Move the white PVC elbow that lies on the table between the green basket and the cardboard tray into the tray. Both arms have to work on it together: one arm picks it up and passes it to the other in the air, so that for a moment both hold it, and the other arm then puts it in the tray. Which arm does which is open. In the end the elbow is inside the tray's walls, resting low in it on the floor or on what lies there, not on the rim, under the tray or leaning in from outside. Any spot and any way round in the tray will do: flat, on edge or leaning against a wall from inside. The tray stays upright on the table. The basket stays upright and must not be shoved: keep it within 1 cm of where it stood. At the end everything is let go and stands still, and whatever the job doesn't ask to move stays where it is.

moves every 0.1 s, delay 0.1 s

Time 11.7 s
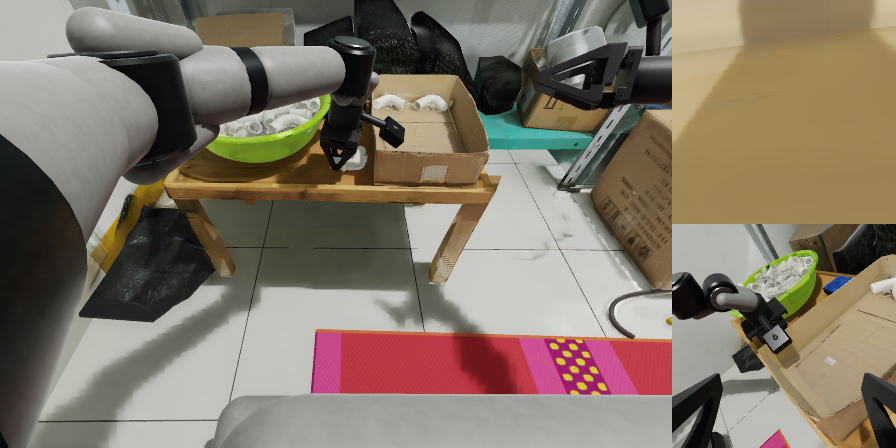C545 R573550371415522548552544573090e605574275 L500598388488599509480506402025e461527309

R488497505498497503500 L496463498500500497490
R490497504499498502500 L495464502502500498490
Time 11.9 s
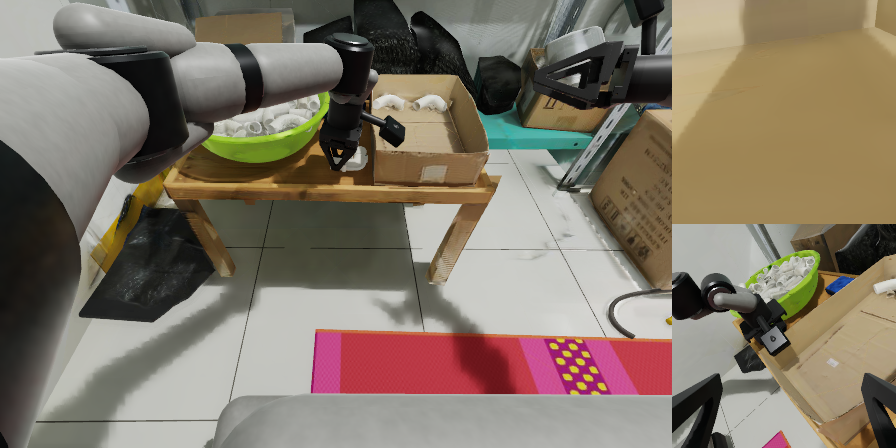C545 R570549372413521546550545574090e604573277 L500594386490599507480505402025e459525308

R491496504499498502500 L498463503503501496490
R488497504498497503500e501492505 L501463499502503493490
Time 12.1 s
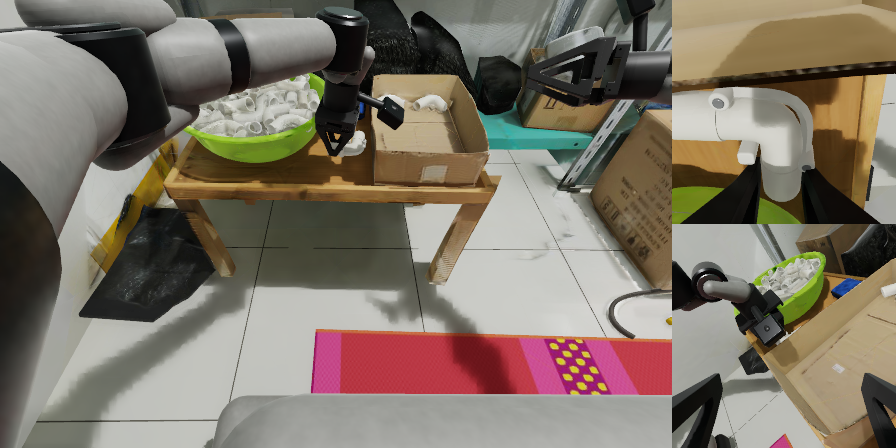C545 R569549373413520545549546574090e604573278 L499589387491599509480508402025e457523307

R487497504498497503500e501492505 L500462499502502493490e489479490
R487496506498497503500 L504458502504503490490e487480489
